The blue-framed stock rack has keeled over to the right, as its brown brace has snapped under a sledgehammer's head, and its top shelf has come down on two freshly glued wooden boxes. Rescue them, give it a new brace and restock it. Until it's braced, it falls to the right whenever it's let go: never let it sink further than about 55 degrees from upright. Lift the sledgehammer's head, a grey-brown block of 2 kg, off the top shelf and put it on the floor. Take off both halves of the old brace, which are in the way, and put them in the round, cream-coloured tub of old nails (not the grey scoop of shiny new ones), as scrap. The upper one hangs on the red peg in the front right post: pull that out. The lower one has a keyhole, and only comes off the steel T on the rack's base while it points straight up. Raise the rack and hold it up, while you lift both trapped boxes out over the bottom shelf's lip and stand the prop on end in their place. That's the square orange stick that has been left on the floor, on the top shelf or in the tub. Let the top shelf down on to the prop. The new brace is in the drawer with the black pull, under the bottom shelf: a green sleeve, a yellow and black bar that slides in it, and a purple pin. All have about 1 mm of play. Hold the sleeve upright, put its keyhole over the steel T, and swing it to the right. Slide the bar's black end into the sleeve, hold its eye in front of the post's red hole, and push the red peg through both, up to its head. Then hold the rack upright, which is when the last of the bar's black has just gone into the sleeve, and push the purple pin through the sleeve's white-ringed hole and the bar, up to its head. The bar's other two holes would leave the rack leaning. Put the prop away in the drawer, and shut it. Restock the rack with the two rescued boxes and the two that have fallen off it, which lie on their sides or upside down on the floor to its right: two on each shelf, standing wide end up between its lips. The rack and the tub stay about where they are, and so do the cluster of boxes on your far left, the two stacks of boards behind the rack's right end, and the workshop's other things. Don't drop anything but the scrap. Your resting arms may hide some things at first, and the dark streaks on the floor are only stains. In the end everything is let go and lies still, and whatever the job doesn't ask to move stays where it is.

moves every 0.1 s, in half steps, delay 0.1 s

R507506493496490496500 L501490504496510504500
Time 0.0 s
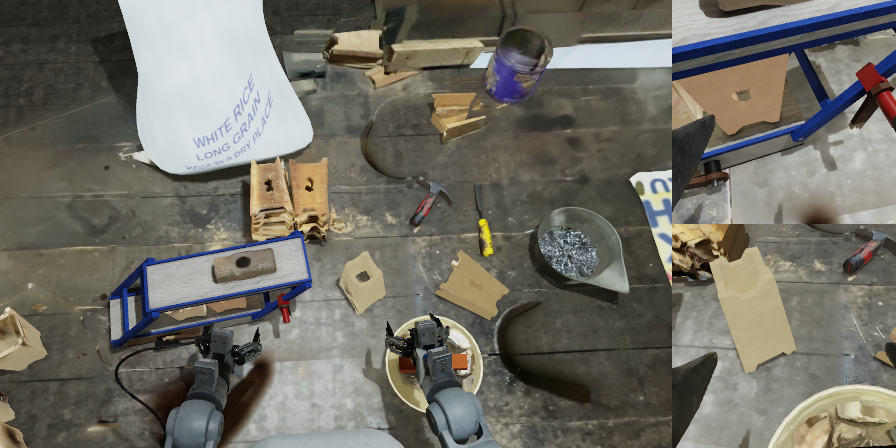C565 R546816342484559579598501519101e591758197 L449816337512559580599500486102e427762188

R516512488493478493500 L502480509493522507500
R532520482490464485488 L501456526491536514494
R541530474487452479488 L500448530486548518494
R551532473484448476484e633418572 L500436540486554520493e257398657
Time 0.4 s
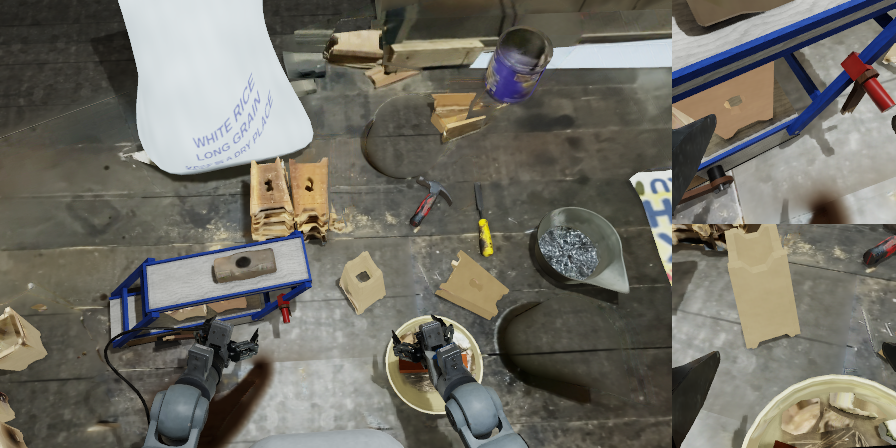C565 R550820338471567569590494544092e605750204 L450811339526568569592505461097e407755201

R553534472484446476491e621412585 L499442541485554522500e236328696
R550534472484444476487 L489460536481560527492e302312705
R551538471484446476491 L479462548484556527493
R553536472484446476487 L488466553483554523492
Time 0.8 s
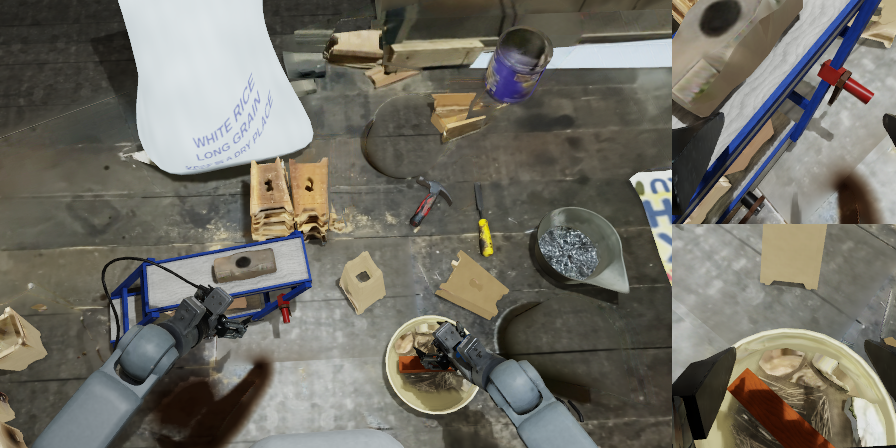C565 R559826331459579546563488577077e625735220 L451801345540579546568509427089e374732235

R553536472484446476492 L485466561483554523495e496438643
R553534475484446476495 L479470570483552523500
R553534475484448476500 L484474573483550520500
R547528477486454481500 L483480568486544518500
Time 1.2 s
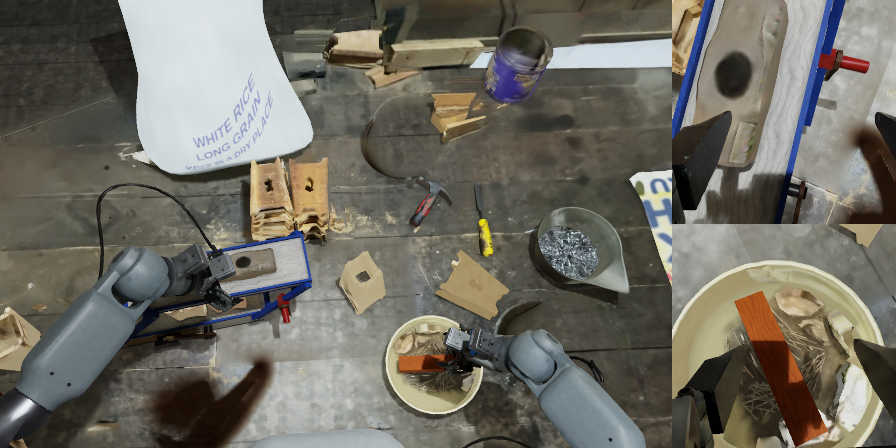C565 R568833324460590519525491596069e631728234 L450796355540590518531505405085e374720263

R539524481488460484500 L481484563488536516500
R529520488491470487500 L483492544489526512500
R517514493493480493500 L489492533494518508500
R509506498497490497500 L489498515498508504500e511478525
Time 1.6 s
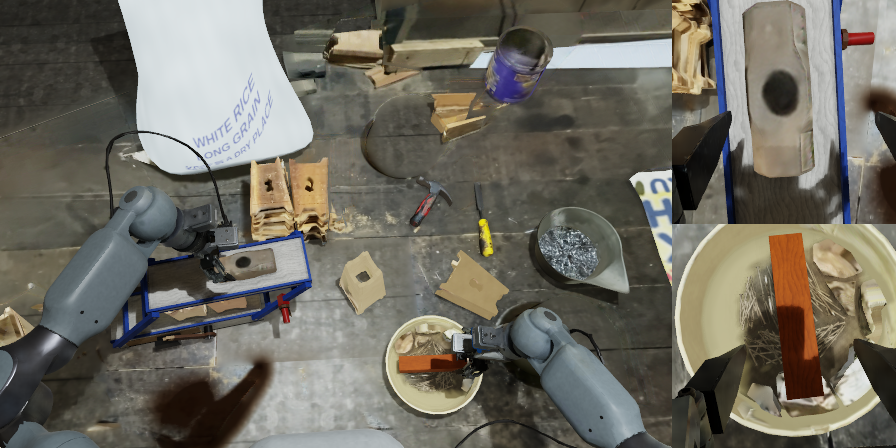C565 R574837320466594504502497600069e631728241 L447793364534594503509500400085e382716280

R506502500 L495500507e499484508
L493502501
hold
hold
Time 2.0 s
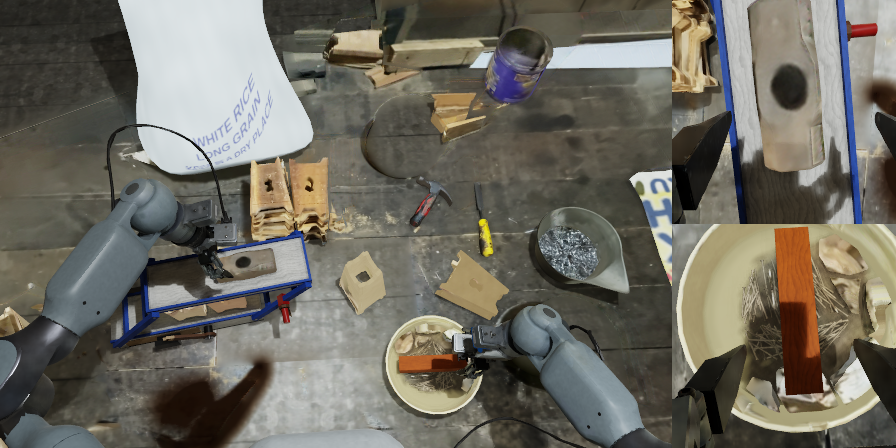C565 R574838320466594503501497600069e630730243 L447793365534594503508500400085e382715281

hold
R494518502 L491508502501492492500
R487536503 L484518506501486480500
R474560504497498503500 L479534503501484477500
R473574508496498504500 L487540503503484479500
R476572506 L507552502501492489500
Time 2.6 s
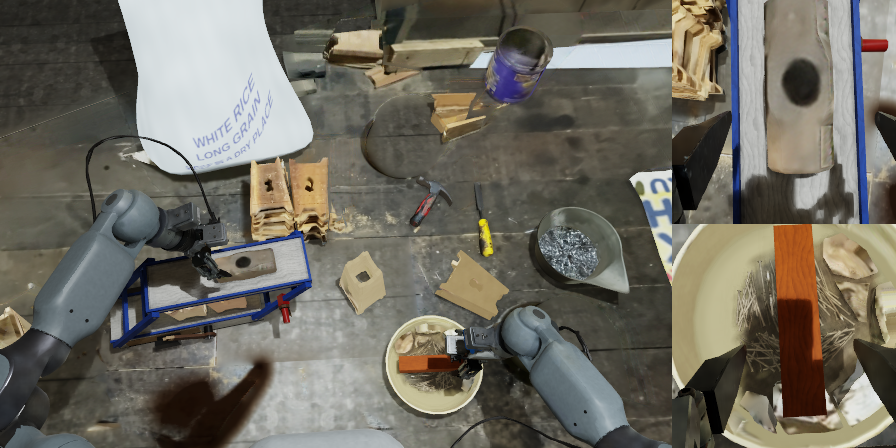C565 R570848322465594501499498600069e626736245 L445798367547588509518500402085e381718278

R481566503 L522560504
R484552503 L535558504
R486542502 L528556502
R490532504 L520546501
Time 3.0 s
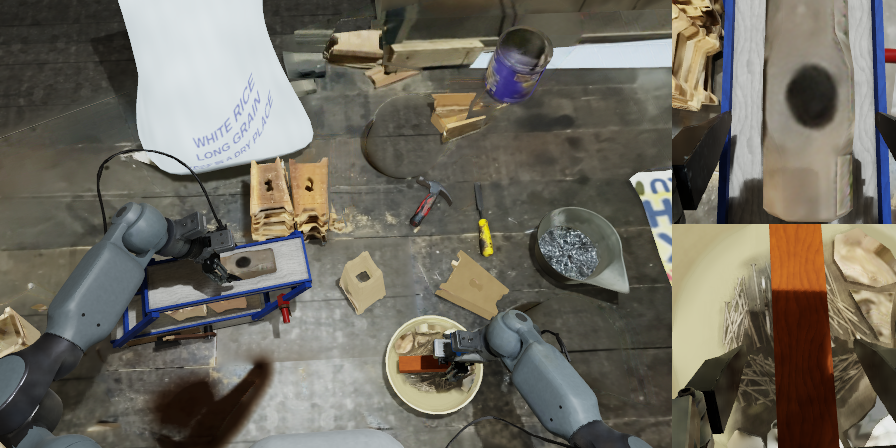C565 R566859322465594501499499600069e620744247 L450809368548587510519500402085e384723278

R490526501 L516534500
R496514501501500501460 L507520499499498499460
R499504501500500500460 L503508497499500499460
R500500503500500500462 L500502497500500500460
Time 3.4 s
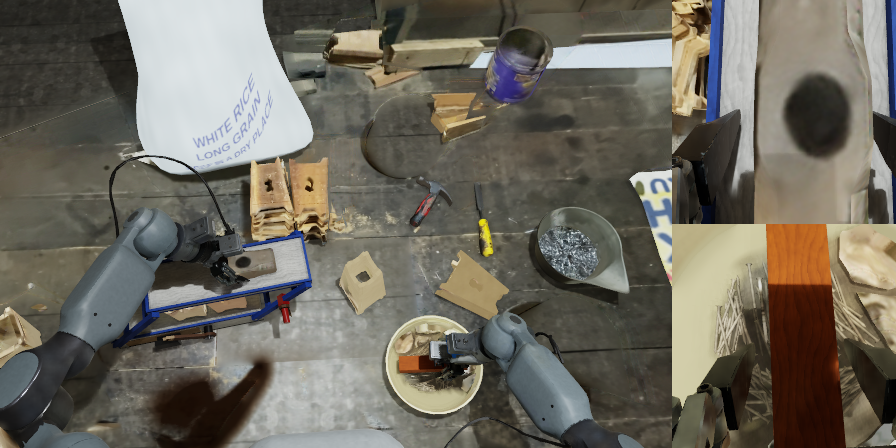C565 R565862322465594501499499600037e618746248 L452813368549587509519499402054e386725279

R499500501500500500481 L501500499500500500476
R497500500500500500485 L501500501500500500480
R497500500500500500485 L501500501500500500480
R497500500500500500485 L501500501500500500480
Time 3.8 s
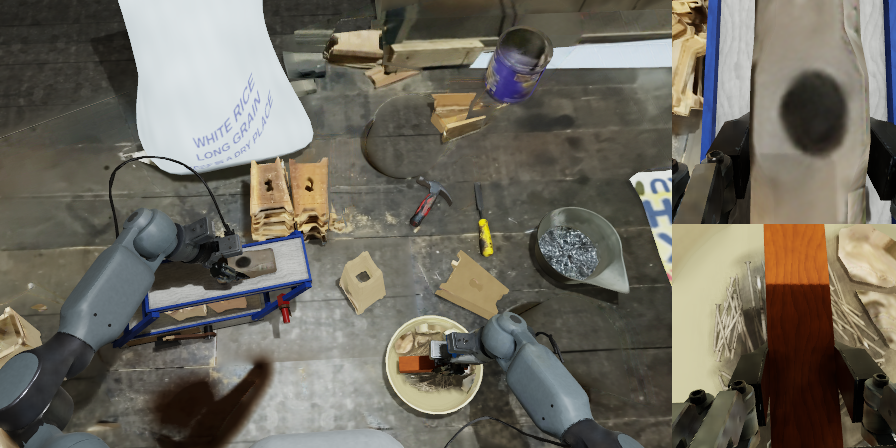C565 R565863322465594501499499600036e619745248 L452813368549587509519499402052e386725279

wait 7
R501478501 L501482501
R501456501 L501462501
R500438503 L499448496
R499432501 L501438499
